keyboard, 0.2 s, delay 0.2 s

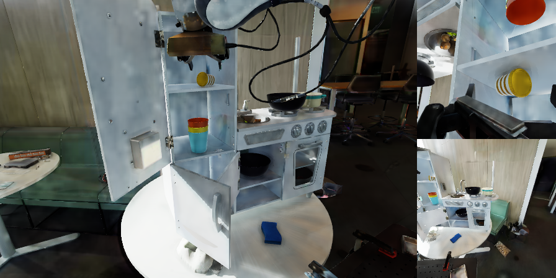R -8 -1 704, 13 67 73, -99 0 17, 88. Camera 218, -1 31 95, 100 3 0

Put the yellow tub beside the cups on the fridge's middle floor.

> a2 f9 w19 k1 x5
